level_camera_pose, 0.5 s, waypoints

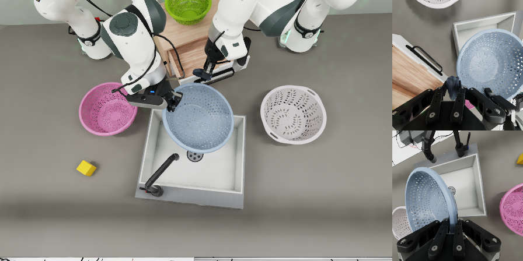R -116 752 359, 18 97 -15, -95 22 23, 12. L 7 721 475, -28 96 -8, -27 -16 -95, 35. Camera 1026, -3 94 34, 100 4 0
R471688340518597485405522523012 L502680369472596492473484405035

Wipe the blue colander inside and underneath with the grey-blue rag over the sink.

R473681336512598483402514512000 L501677350463593494478485404000
